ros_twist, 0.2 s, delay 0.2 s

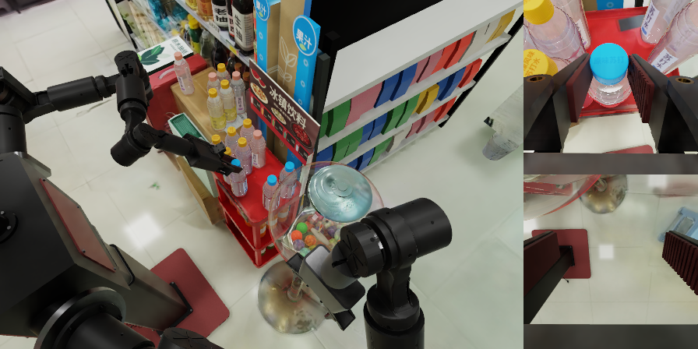R 329 -462 352, 1 2 -100, -2 -100 -2, 86. L 456 -6 193, 56 -10 -83, -18 -98 -1, 32. Camera 182 -476 1038, 32 39 -86, 76 -65 -1

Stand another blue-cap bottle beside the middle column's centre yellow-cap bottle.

right_twist: {linear: {x: 0.000, y: 0.000, z: 0.000}, angular: {x: 0.00, y: 0.00, z: 0.00}}
right_gripper: {position: 0.086}
left_twist: {linear: {x: 0.000, y: -0.001, z: 0.033}, angular: {x: 0.00, y: 0.00, z: 0.00}}
left_gripper: {position: 0.050}
